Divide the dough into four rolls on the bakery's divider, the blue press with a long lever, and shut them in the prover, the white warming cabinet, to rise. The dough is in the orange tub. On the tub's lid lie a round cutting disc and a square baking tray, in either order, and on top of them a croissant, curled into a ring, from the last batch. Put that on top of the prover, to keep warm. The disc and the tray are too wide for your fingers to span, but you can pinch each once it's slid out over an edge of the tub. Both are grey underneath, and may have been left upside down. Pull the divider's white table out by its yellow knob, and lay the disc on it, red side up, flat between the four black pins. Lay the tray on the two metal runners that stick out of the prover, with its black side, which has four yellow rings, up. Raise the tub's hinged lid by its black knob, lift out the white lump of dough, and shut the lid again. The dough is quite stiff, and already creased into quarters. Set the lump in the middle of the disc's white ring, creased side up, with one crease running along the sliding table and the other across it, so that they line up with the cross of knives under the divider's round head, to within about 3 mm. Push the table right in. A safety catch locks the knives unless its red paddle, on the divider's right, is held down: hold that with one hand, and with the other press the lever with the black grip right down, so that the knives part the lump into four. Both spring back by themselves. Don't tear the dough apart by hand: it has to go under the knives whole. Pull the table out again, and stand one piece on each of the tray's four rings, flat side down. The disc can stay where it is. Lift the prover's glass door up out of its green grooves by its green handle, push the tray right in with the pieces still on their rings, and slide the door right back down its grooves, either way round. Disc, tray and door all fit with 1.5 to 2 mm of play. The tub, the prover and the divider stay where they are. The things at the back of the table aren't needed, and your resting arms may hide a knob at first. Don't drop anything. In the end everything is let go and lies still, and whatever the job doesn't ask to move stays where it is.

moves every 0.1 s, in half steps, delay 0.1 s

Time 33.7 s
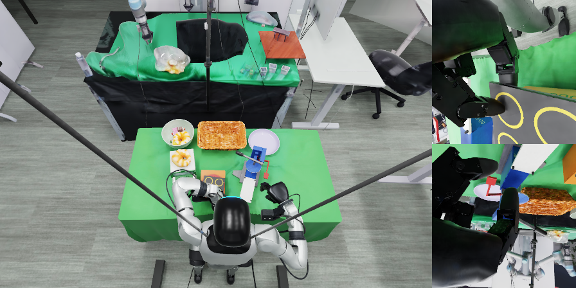C558 R559761348475591533445458572027e582749277 L506788356513555583507416554012e466726343

L496506493
L496504493
L496504493
L496504493
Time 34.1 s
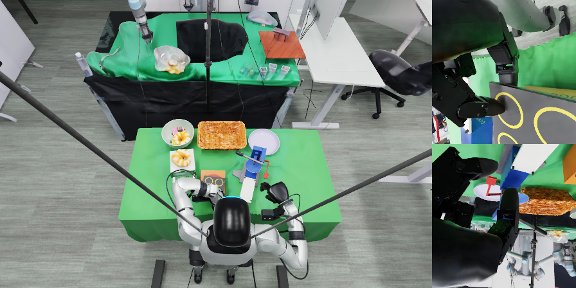C558 R559761348475591533445458572027e582749277 L506788356513555583506416554012e466726343

L496488497
L497474499
L499446507
L502426515e501428502
L503416514500500500493e499422498
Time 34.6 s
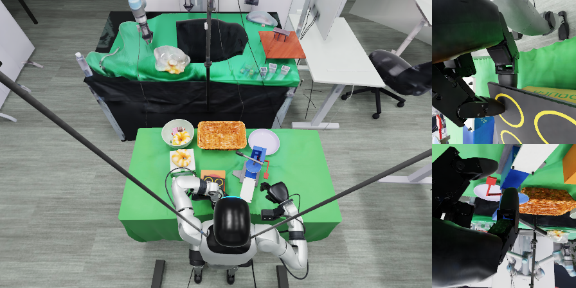C558 R559761348475591533445458572027e582749277 L506782356512557581507418557009e466722343

L502422503499498498495
L495440496483474491500
L495448498474454482500
L493452499457430471500
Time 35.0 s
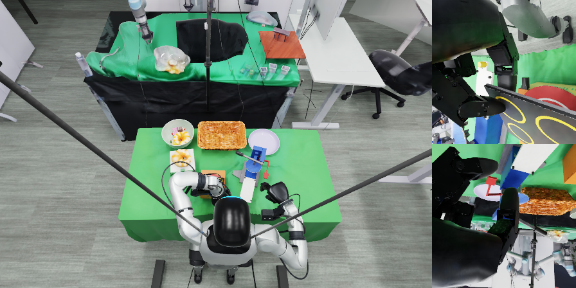C558 R559761348475591533445458572027e582749277 L505771356507563578501422563007e464712342

L493450504451418465496
L493452504442416457496
L494458501439418452496
L495464503436422446496
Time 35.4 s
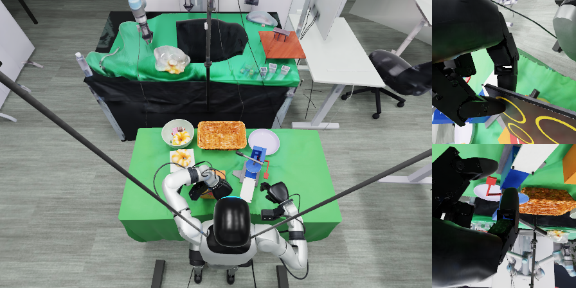C558 R559761348475591533445458572027e582749277 L502765356490585552455450574007e457711339

L498468505436424442496
L499474510437426436496
L497480511438428434496
L498486513440430433496
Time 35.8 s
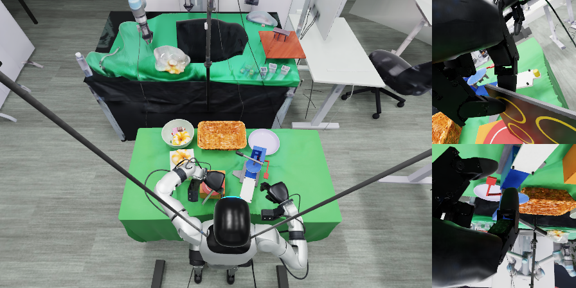C558 R559761348475591533445458572027e582749277 L500762355507599510416501554007e449715335

L494488515440430433496
L492492518440428433496e470554466
L490496519442428432496e473558464
L489496522445428430496
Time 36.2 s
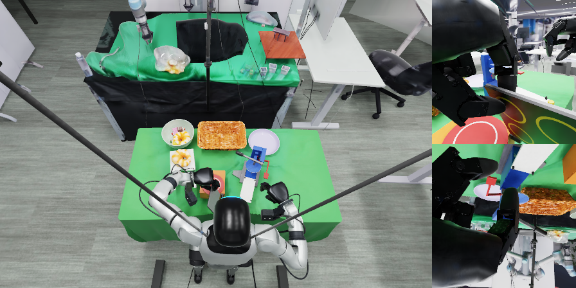C558 R559761348475591533445458572027e582749277 L498764354547586482412548503007e444724329

L487492526448428431496
L483500523446426432496
L481506520445428430496
L481510515445428430496
